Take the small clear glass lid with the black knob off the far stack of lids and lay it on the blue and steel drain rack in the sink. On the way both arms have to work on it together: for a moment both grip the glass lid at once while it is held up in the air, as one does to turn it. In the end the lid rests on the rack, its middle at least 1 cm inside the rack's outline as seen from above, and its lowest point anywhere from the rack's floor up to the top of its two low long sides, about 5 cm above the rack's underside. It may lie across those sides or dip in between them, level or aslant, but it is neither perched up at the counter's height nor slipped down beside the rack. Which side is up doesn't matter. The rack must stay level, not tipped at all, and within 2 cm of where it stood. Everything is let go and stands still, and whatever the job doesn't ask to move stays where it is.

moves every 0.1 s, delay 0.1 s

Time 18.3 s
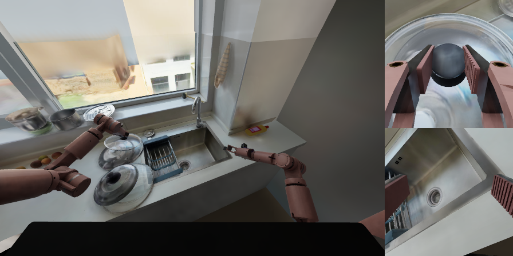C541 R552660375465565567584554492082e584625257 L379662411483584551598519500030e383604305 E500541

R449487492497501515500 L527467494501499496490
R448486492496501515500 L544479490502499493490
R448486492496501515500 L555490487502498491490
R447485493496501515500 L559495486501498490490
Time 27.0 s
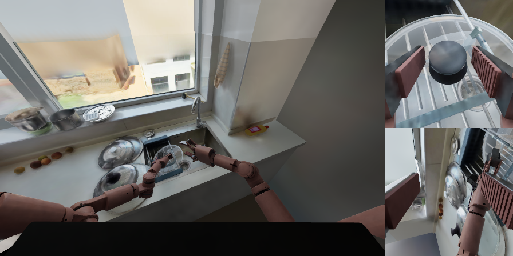C541 R485636362430537561528593476064e575622255 L452694394505557582597478510051e409621278 E500541

L500480486500500500509
L499472477500499499519
L498464473500499499515
L499471476499500499517
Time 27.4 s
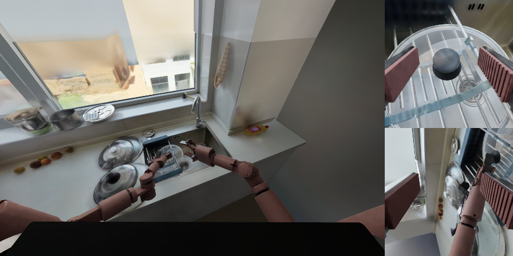C541 R485636362430537561528593476064e575622255 L451684388504556583597479510067e409625268 E500541

L500479482499500499509
L500489491500500499505
L501498497e494502501
Le494501504
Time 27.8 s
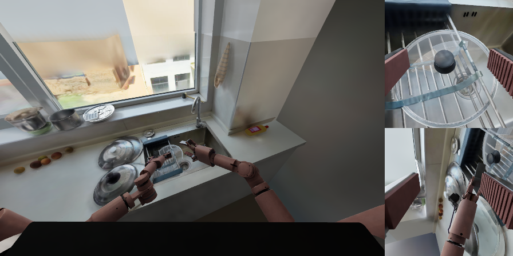C541 R485636362430537561528593476064e575622255 L451676382504557582597478510080e409626260 E500541

hold
hold
hold
hold
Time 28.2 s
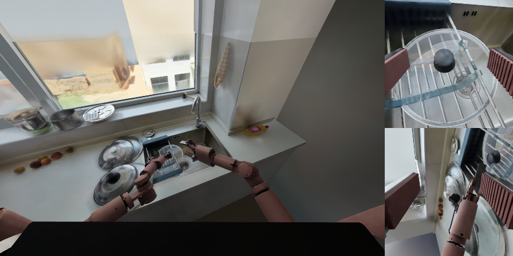C541 R485636362430537561528593476064e575622255 L451676382504557582597478510080e408627260 E500541

hold
hold
hold
hold
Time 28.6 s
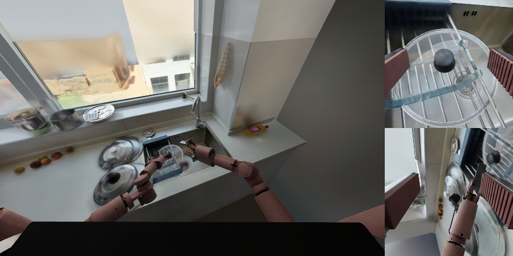C541 R485636362430537561528593476064e575621255 L451676382504557582597478510080e408627260 E500541

hold
hold
hold
hold
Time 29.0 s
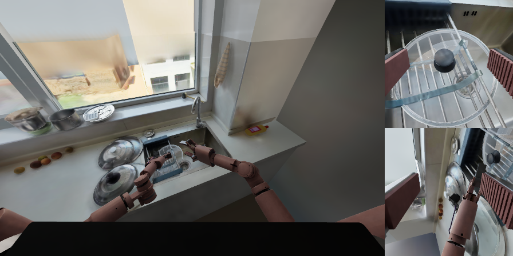C541 R485636362430537561528593476064e575621255 L451676382504557582597478510080e408627260 E500541

hold
hold
hold
hold
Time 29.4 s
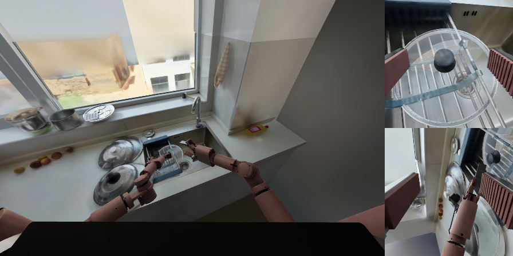C541 R485636362430537561528593476064e575621255 L451676382504557582597478510080e408627260 E500541

done
